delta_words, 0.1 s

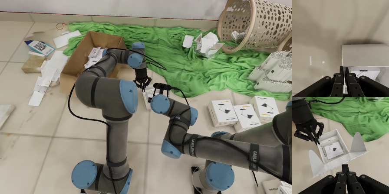R 81 840 493, 10 83 55, 98 0 -19, 1. L -19 976 660, 9 92 -39, 97 0 23, 5. Camera 1048, 0 85 53, 100 0 0

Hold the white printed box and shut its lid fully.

R left 5 up 7 away 14 tipaway 0 close 1 L right 0 close 5
